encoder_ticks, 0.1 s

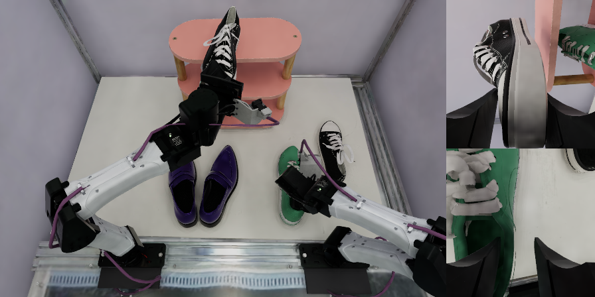R joints 46 58 33 -52 33 46, 162 -236 72, 54 -22 -82, -12 -98 19, 40. L joints -54 83 79 0 -36 91, 356 40 427, 95 -32 -5, -4 4 -100, 47. Camera -165 7 947, 51 2 -86, 1 -100 -2
2571,2712,2419,1461,2421,2570,40,1434,2987,2946,2053,1643,3088,47

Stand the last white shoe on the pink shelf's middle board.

2555,2719,2391,1534,2401,2536,40,1481,3047,2992,2075,1653,3071,2
